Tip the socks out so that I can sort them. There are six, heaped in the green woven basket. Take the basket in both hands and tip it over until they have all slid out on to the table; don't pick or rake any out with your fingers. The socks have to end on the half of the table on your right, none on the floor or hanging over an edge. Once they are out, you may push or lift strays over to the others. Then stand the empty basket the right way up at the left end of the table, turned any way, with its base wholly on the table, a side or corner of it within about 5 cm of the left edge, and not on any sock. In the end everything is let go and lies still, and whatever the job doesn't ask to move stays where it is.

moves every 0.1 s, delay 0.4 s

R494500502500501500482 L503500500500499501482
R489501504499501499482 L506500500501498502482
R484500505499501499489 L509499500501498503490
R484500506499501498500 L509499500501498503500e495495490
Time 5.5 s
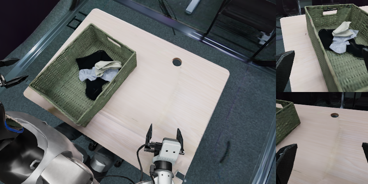C571 R525641273515532593598509481083e481645217 L396647327577524558560499420082e376650267

R483500506499502499500 L508500500501497504500e494493489
R483501506498502499500 L510499499501498503500
R483500506 L511498500502498503500
R486501505 L508500499501498503500
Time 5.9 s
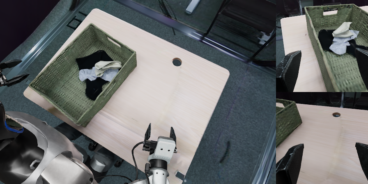C571 R521642274516533593598509480065e479646217 L398647327576525560562501422065e377650266

R486501506499501499500 L508500499501498503500
R485501506 L508500500500498503500e497497496
R484501507498501499500 L508500501500497504500e496496497
R484502507e496489479 L510500500500498503500
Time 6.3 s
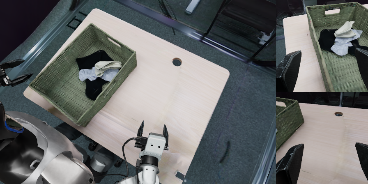C571 R516642276519534592597508478065e475648217 L401647327573527563564504423065e376649263

R489502505e499487477 L507500500
R484498509500498500500 L506500500500499502500
R485495513 L507500501500498503500
R486497510 L507500501500499503500e482483492
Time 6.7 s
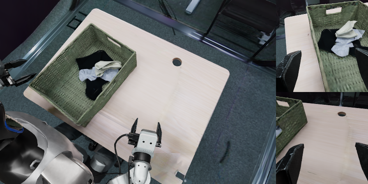C571 R511642278521535591597506475065e473648217 L403646327570529565566507425065e375648263

R485495513501498500500 L511498501500501502500
R486495515e518480488 L511497504501499501500
R484496516499498500500 L511499503500499503500e478476502
R484496517500499502500 L512499503499499503500
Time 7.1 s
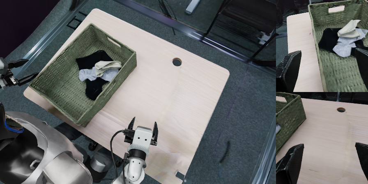C571 R508644279522539590596505474065e474642208 L405647328567532567568508427065e373647262

R488497512 L509497502
R490498512 L508498503
R494497514500499501500 L506499506499499501500
R494498517498499502500e523498515 L506501507497500502500e491491518
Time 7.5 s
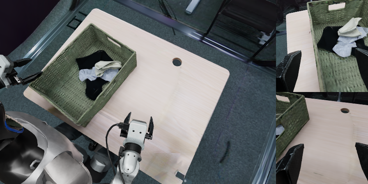C571 R505643284522540589597504474065e479636204 L408647329565535567569510428065e366640261

R495502516497499503500e524496515 L505502508496499503500e490489518
R497505515497500504500 L503503509496498502500
R498503516497501503500 L503502510497498502500
R498503515497501503500 L503503509496498502500
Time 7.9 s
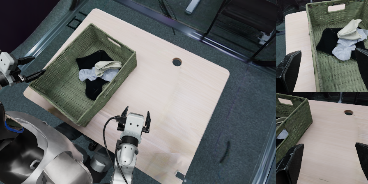C571 R503642289521540589597505475065e485634207 L411646330565536567569510428065e363636265

R499504509497501502500 L501502507498498501500
R501505509497502502500 L500503508497498501500
R502504512497502501500 L499503511497498501500e496491512
R501504516498502501500 L500503513497498501500e496489515
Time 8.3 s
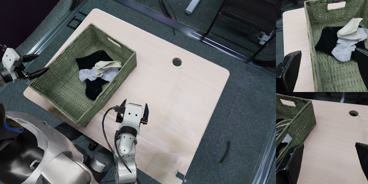C571 R501642295519542588597507476065e493634213 L413647333564541565568509428065e360634272

R502505515497503502500 L501503513497497500500
R502504516497503502500 L501503513497497500500
R502504516498503502500 L501502514497498501500
R501504516498503502500 L500503513497498502500
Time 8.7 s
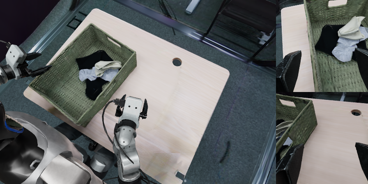C571 R501643299519545587596508474065e496635219 L414648335563544564569507428065e360632277

R501504513498502501500 L499503512497498501500
R500504514498502501500 L500503511498497501500
R499504514498504500500 L500503513499497501500
R497504516499505500500 L502503513499497502500
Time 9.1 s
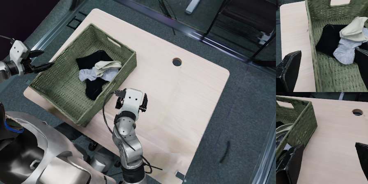C571 R501644305521547586595509472065e499636226 L415649338562547563570504428065e360630282

R497504516498505500500 L501503514498497502500
R498503516499505499500 L502502513498497501500
R499502516499505499500 L501503513498497501500
R498503516499504499500 L501503513499497502500
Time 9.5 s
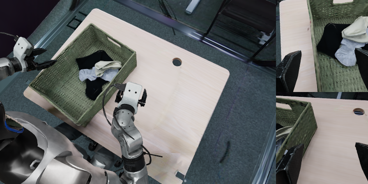C571 R500645310523549584594510468065e500638233 L417651341560550562571502429065e360629287

R500501516499505498500 L501502513499497502500
R499501515500505498500 L501501512500497501500
R497501515500506497500 L502501512500497501500
R495501515500506497500 L502502513500496502500
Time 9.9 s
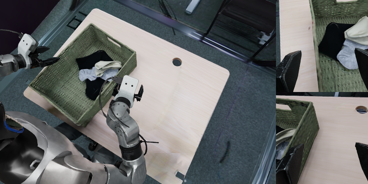C571 R498647315526552581593510464065e498640240 L418652344558553562572501431065e362629291

R495500516500506497500 L503501514500496502500
R495500515500506497500 L502501513500496502500
R495500516500506497500 L502501513500497502500
R495500515500506497500 L502501512500497502500
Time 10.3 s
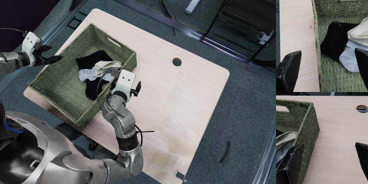C571 R496649320531553579591508459065e496642247 L419654347556556562574500433065e363629295

R496499514500506497500 L501500512501497501500
R496498512501505497500 L501499511501497501500
R495498511501504497500 L501498511501497501500
R496497511501504497500 L501497511502497501500
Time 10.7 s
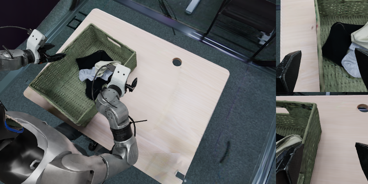C571 R493651325536554576588506453065e492643253 L421656350553558562576501435065e366629299

R495496511501504497500 L501499509501497501500
R496496510501504497500 L501498509502497501500
R496496509501503497500 L501496509502497501500
R496495508502503498500 L501496508
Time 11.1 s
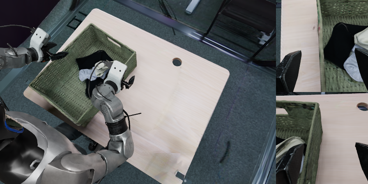C571 R491653328541555573586504448065e489644258 L422657352551560562577501436065e368629301

R497495508502502498500 L501495508
R497494508502502498500 L501495508
R496494508502502498500 L500494508502498500500
R496494508502502498500 L500494508502498500500
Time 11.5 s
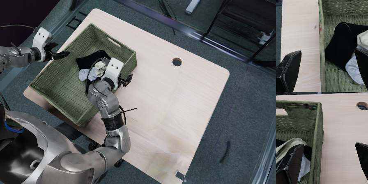C571 R489654330545555570583502445065e486644261 L423659354548561563578502438065e369629303

R497494508502502498500 L500494508502497500500
R497493508502502497500e488501508 L501495508502498500500
R496493508502501498500e487502507 L501494508502498500500
R496493507502501498500 L501494508503498500500
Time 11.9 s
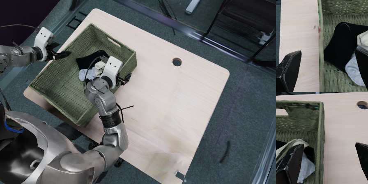C571 R488654332547555569582501443065e484644263 L424659354547562562579502438065e370630304

R500495506501502497500 L501494508503498500500
R497495507502502498500 L501494508503498500500
R496494508502502498500 L500494508502498500500
R496493507502501498500 L500493507
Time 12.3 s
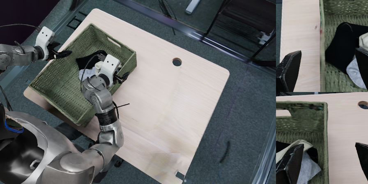C571 R487655333549555568581500441065e481645264 L424660355546563563579503439065e371630305

R497492505 L499493507503498499500
R498492504502500498500 L500492506503499499500
R497492504503499498500 L500492506503499499500
R497492504503499498500 L499491506503499499500
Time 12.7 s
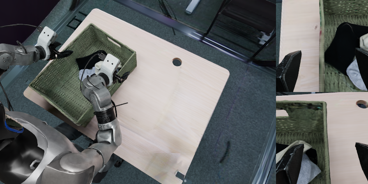C571 R486656334551555566579499439065e479645265 L425661356545564563580503440065e372630306

R497491504503499499500 L498493505
R498492504 L499494504
R498495503 L499496503
R499498501 L500498502
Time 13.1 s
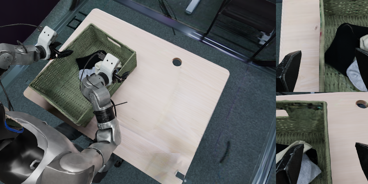C571 R486656334552555565579498438065e479645266 L425660356545563563580503440065e373631306

hold
hold
hold
hold
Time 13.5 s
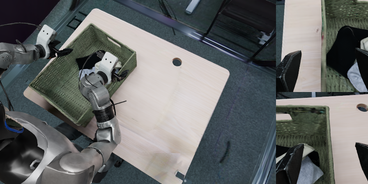C571 R486654335552553567579499439065e479644266 L425659357545562564581503441065e373630306

R500506500496500502500 L500506500497500502500
R500511499493500505500 L499511500495500504500
R500516499491499507500 L499517499493501505500
R500516498491499507500 L499518498493501505500
R499515498492499506500 L500517497493501504500
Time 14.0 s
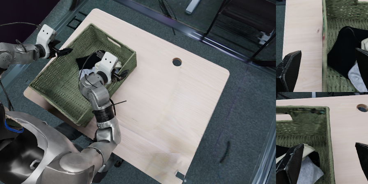C571 R486654336552553567579499439065e479644267 L425659358544562565581504441065e373630307

R499513499492499506500 L500516497493501504500
R499512499493499505500e493499504 L500515497494501504500
R499511499493500505500e493499504 L500513498495500504500
R500511498494500504500 L500512497495500503500
